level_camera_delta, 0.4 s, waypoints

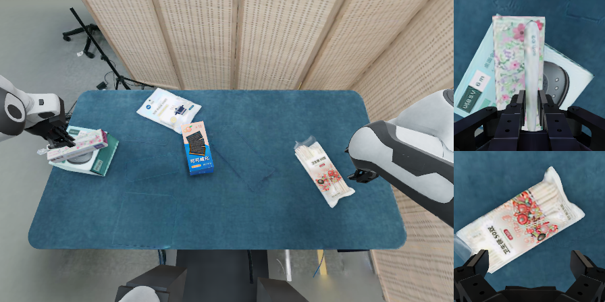R 402 593 198, 0 100 0, -13 0 -99, 85. L -554 599 285, -3 100 -3, 38 -1 -92, 13. Camera 766, 0 92 38, 100 0 0

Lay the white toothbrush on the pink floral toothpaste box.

R500500500500500500501 L498523515503502496487
